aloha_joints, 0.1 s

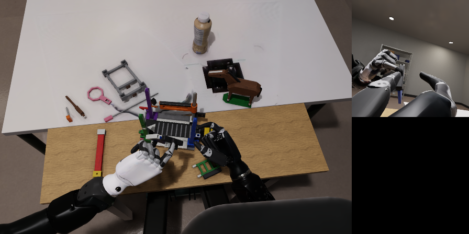R joints -11 -9 25 -23 24 5 -7, 368 -8 253, 12 87 47, 95 -24 22, 30, tips -1 91 172, -1 140 179, -14 100 120, -32 100 120, -50 102 118. L joints -33 53 -61 -28 93 25 22, 366 77 234, 82 -54 -21, -26 -67 70, 59, tips -2 87 168, -7 157 175, 7 102 116, 26 106 115, 44 111 111. Camera 117 64 872, 44 -3 -90, -8 -100 0
[-0.583, 0.917, -1.057, -0.497, 1.624, 0.431, 0.382, 0.62, -0.002, 0.087, 0.168, -0.007, 0.157, 0.175, 0.007, 0.102, 0.116, 0.026, 0.106, 0.115, 0.044, 0.111, 0.111, -0.184, -0.154, 0.428, -0.407, 0.422, 0.088, -0.125, 0.30, -0.001, 0.091, 0.172, -0.001, 0.140, 0.179, -0.014, 0.100, 0.120, -0.032, 0.100, 0.120, -0.050, 0.102, 0.118]

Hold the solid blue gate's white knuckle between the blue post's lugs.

[-0.583, 0.917, -1.057, -0.497, 1.624, 0.431, 0.382, 0.16, -0.002, 0.087, 0.168, -0.007, 0.156, 0.175, 0.007, 0.102, 0.116, 0.026, 0.106, 0.115, 0.044, 0.111, 0.111, -0.158, -0.131, 0.456, -0.362, 0.399, 0.040, -0.113, 0.28, -0.001, 0.091, 0.172, -0.001, 0.140, 0.179, -0.014, 0.100, 0.120, -0.032, 0.100, 0.119, -0.050, 0.102, 0.118]
